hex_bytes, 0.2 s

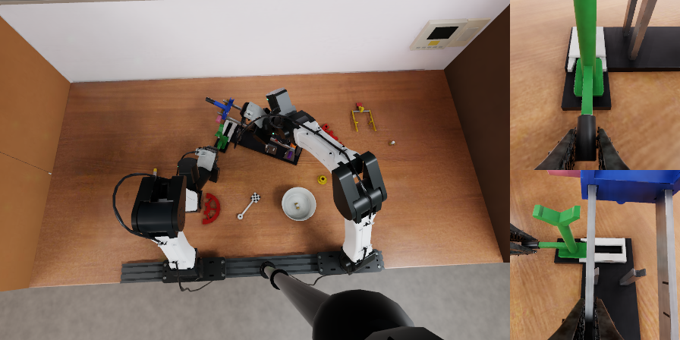R -18 819 419, -67 70 26, 36 0 93, 5. L -146 918 352, 32 50 81, 93 0 -37, 13. Camera 949, 0 95 31, 100 0 0

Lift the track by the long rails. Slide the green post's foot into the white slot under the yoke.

800800800800800800FFF80E7F18348107FA7FBFFF
